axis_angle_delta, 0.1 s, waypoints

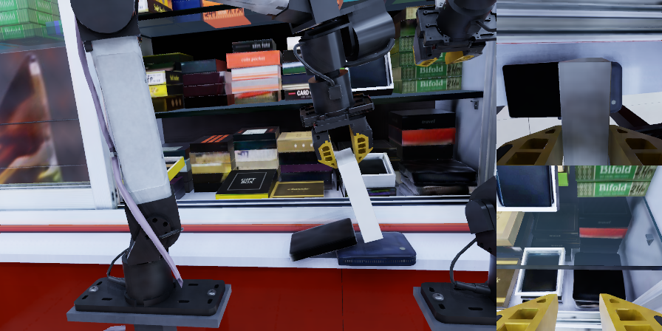R 234 -211 283, 86 -1 -50, 0 -100 0, 28. L 146 -50 141, 23 -19 -96, -3 -98 19, 27. Camera -409 8 257, 96 17 -21, 15 -99 -8

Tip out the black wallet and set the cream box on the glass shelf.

right position: 0.0 0.1 0.0; rotation: -0.10 0.44 0.89 0.1; gripper: 2.8
left position: -0.3 1.1 1.5; rotation: -0.01 -0.21 -0.98 0.5; gripper: 2.6
